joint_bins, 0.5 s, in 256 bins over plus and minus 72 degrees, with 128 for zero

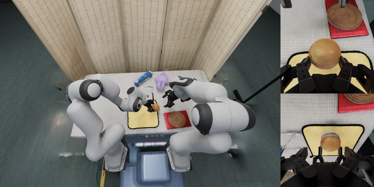R joints 11 -12 -11 -158 48 133 5, 361 -152 154, -2 58 -82, -100 -3 1, 84. L joints 46 34 -73 -158 -1 181 26, 342 -64 90, 0 -56 -83, -100 -1 1, 60. Camera -172 40 1135, 53 1 -85, 0 -100 -1

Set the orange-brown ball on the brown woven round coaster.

128 128 128 128 128 128 128 254 128 128 128 128 127 128 129 60
